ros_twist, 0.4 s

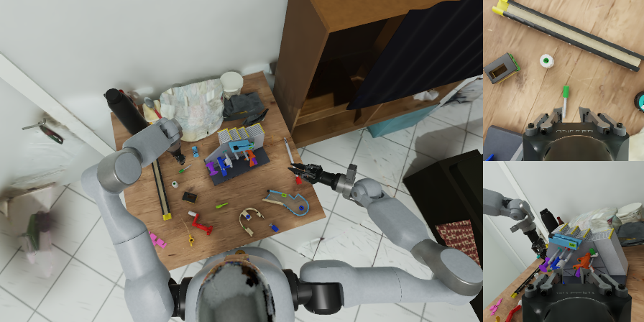R 428 -244 240, 50 83 -26, 69 -56 -46, 28. L 548 248 81, -4 4 -100, 79 61 0, 28. Camera 78 -21 1264, 36 -2 -93, -8 -100 -1

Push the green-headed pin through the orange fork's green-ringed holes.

right_twist: {linear: {x: 0.000, y: 0.000, z: 0.000}, angular: {x: 0.00, y: 0.00, z: 0.00}}
right_gripper: {position: 0.029}
left_twist: {linear: {x: -0.021, y: 0.001, z: -0.031}, angular: {x: -0.01, y: 0.00, z: -0.10}}
left_gripper: {position: 0.028}
